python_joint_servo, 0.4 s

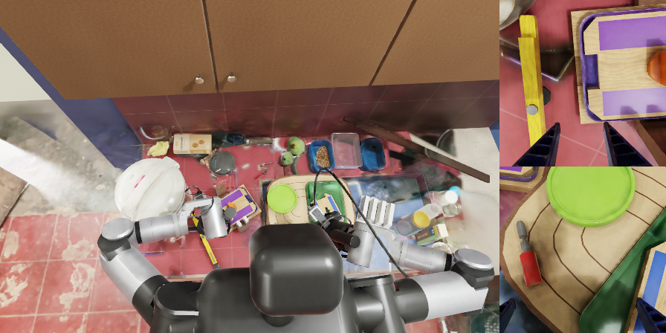R joints -17 -78 51 -137 -27 42 -52, 281 -183 134, 44 38 -81, 63 -78 -2, 103. L joints -54 56 -69 -120 48 84 -16, 309 178 106, 21 11 -97, 44 -90 -1, 39. Camera 8 49 1307, 41 -2 -91, -5 -100 -1
right.servo_j([-0.289, -1.370, 0.883, -2.395, -0.472, 0.740, -0.902])
right.gripper.move(0.103)
left.servo_j([-0.942, 0.973, -1.209, -2.094, 0.842, 1.473, -0.279])
left.gripper.move(0.039)

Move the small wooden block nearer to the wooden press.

right.servo_j([-0.382, -1.348, 0.839, -2.399, -0.605, 0.964, -0.795])
left.servo_j([-1.062, 0.819, -1.119, -1.715, 1.103, 1.438, -0.067])
left.gripper.move(0.040)
